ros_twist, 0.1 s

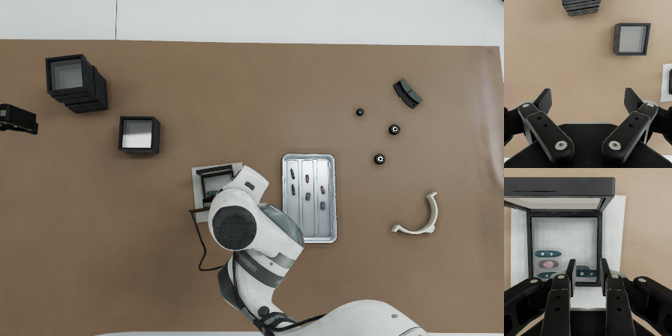R 487 39 41, 23 6 -97, 18 -98 -2, 28. L 581 421 315, 3 -1 -100, 0 -100 1, 88. Camera 427 7 886, 15 -3 -99, 0 -100 3

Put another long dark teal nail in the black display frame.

right_twist: {linear: {x: 0.000, y: 0.000, z: 0.000}, angular: {x: 0.00, y: 0.00, z: 0.00}}
right_gripper: {position: 0.000}
left_twist: {linear: {x: 0.000, y: 0.000, z: 0.000}, angular: {x: 0.00, y: 0.00, z: 0.00}}
left_gripper: {position: 0.088}
